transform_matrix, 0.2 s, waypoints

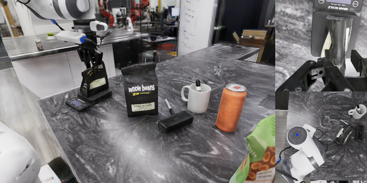R 420 262 145, 0 5 -100, -13 99 5, 41. Camera 32 -371 394, 65 60 -46, 66 -75 -4
matrix: -0.992 -0.127 -0.001 0.420 -0.127 0.990 0.054 0.262 -0.005 0.054 -0.999 0.145; gripper: 0.041

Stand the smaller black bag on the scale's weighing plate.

matrix: -0.992 -0.127 -0.001 0.419 -0.127 0.990 0.063 0.263 -0.007 0.063 -0.998 0.147; gripper: 0.039
